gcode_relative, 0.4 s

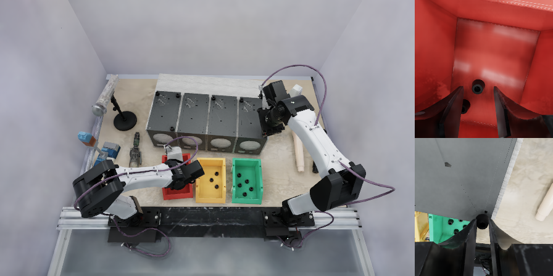R 289 -210 204, 35 6 -93, 17 -99 0, 16. L 159 153 25, 51 21 -83, 26 -96 -9, 37. Camera -143 22 970, 47 -1 -88, 0 -100 1

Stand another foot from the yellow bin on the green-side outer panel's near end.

T1 G91 G1 X-0.4 Y0.4 Z-0.8 A0.0 B0.0 C0.0 S11.4
T2 G91 G1 X0.8 Y0.4 Z0.2 A0.0 B0.0 C0.0 S37.5
